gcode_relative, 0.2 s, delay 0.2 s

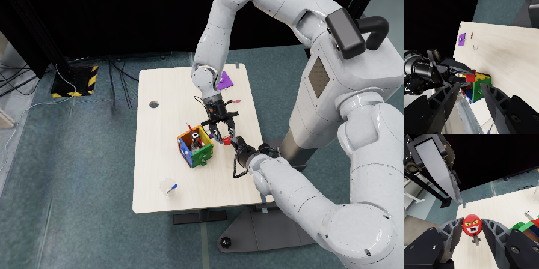R 293 -10 192, -27 73 -62, 92 0 -40, 37. L 278 38 224, 27 -74 -62, -33 53 -78, 41. Camera 428 470 1071, -4 -50 -86, -100 9 0

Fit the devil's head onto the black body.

T1 G91 G1 X0.0 Y0.0 Z0.0 A0.0 B0.0 C0.0 S0.0
T2 G91 G1 X2.3 Y-9.4 Z-7.7 A-0.3 B-0.5 C0.8 S41.5
